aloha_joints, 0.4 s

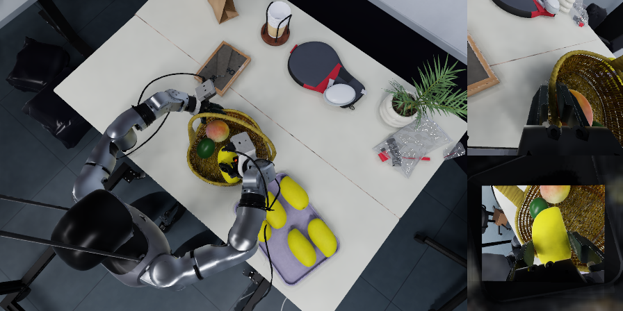R joints -94 -47 82 30 64 41 60, 328 -43 115, -8 63 -78, 88 -33 -35, 59. L joints -75 38 -55 56 -72 34 -33, 444 89 75, 55 -65 -53, -51 -76 40, 12. Camera 146 -216 1075, 20 18 -96, 65 -76 0
[-1.307, 0.666, -0.965, 0.970, -1.261, 0.587, -0.572, 0.14, -1.646, -0.823, 1.432, 0.519, 1.123, 0.714, 1.054, 0.72]

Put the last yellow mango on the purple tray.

[-1.301, 0.679, -0.961, 0.953, -1.267, 0.591, -0.551, 0.00, -1.709, -1.010, 1.445, 0.386, 1.072, 0.705, 1.134, 0.23]
